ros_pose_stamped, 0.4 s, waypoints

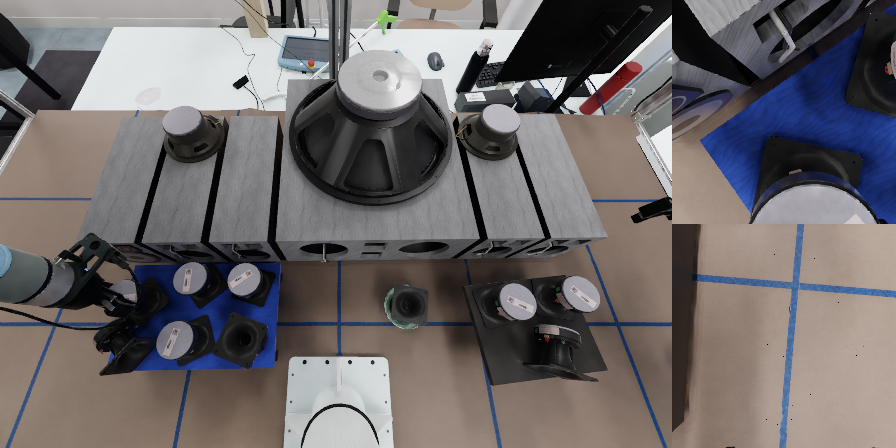R 443 -808 186, 0 -3 -100, 7 -100 3, 88. L 254 493 170, 0 0 -100, -52 -85 0, 81. Camera 165 11 811, 39 -1 -92, -1 -100 1
right_pose: {position: {x: 0.4430, y: -0.8083, z: 0.1865}, orientation: {x: 0.999, y: 0.033, z: 0.001, w: 0.016}}
right_gripper: {position: 0.0876}
left_pose: {position: {x: 0.2544, y: 0.4932, z: 0.1701}, orientation: {x: -0.963, y: 0.271, z: -0.001, w: 0.001}}
left_gripper: {position: 0.0813}

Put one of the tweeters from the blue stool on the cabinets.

left_pose: {position: {x: 0.2531, y: 0.4946, z: 0.1747}, orientation: {x: -0.963, y: 0.270, z: 0.000, w: 0.001}}
left_gripper: {position: 0.0410}
